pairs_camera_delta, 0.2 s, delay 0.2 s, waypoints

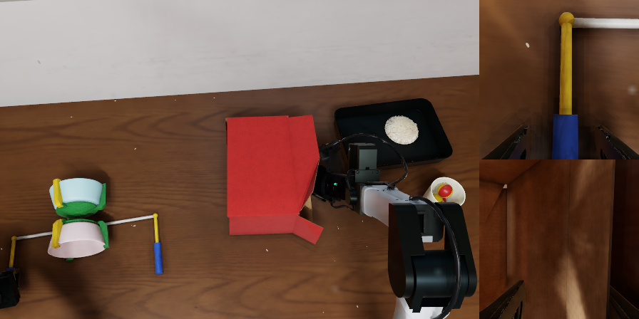R 141 51 953, -72 -9 69, 63 33 70, 45. L -518 260 864, -11 -19 98, 98 -17 8, 41. Camera 896, -1 -47 -88

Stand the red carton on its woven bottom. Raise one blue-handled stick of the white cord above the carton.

R: position x=+0 y=-2 z=+0 rotation rx=+0.2 ry=+0.1 rz=+0.1 grip=-45 | L: position x=+0 y=-1 z=-1 rotation rx=-0.1 ry=+0.1 rz=-0.1 grip=-41
